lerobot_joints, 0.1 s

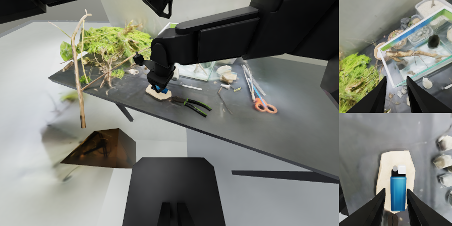R joints -92 11 101 -99 -94 -22 66, 519 69 34, 10 19 -98, 91 -41 1, 34. L joints 100 -29 -89 93 79 18 -57, 685 42 226, 65 -34 -68, -66 -69 -29, 34. Torso joints 180. Base. Camera 221 24 326, 51 1 -86, 1 -100 0
{"right_j1.pos": -91.6, "right_j2.pos": 11.0, "right_j3.pos": 101.1, "right_j4.pos": -98.5, "right_j5.pos": -93.8, "right_j6.pos": -21.5, "right_j7.pos": 66.2, "right_grip.pos": 34, "left_j1.pos": 100.1, "left_j2.pos": -28.9, "left_j3.pos": -89.1, "left_j4.pos": 93.1, "left_j5.pos": 79.1, "left_j6.pos": 18.3, "left_j7.pos": -56.9, "left_grip.pos": 34, "t1.pos": 179.9, "forward.pos": 0.0, "left.pos": 0.0, "turn_left.pos": 0.0}

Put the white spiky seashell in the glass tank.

{"right_j1.pos": -91.6, "right_j2.pos": 11.0, "right_j3.pos": 101.1, "right_j4.pos": -98.5, "right_j5.pos": -94.2, "right_j6.pos": -21.8, "right_j7.pos": 66.8, "right_grip.pos": 36, "left_j1.pos": 99.4, "left_j2.pos": -33.0, "left_j3.pos": -87.5, "left_j4.pos": 99.2, "left_j5.pos": 76.6, "left_j6.pos": 24.7, "left_j7.pos": -58.1, "left_grip.pos": 34, "t1.pos": 179.9, "forward.pos": 0.0, "left.pos": 0.0, "turn_left.pos": 0.0}
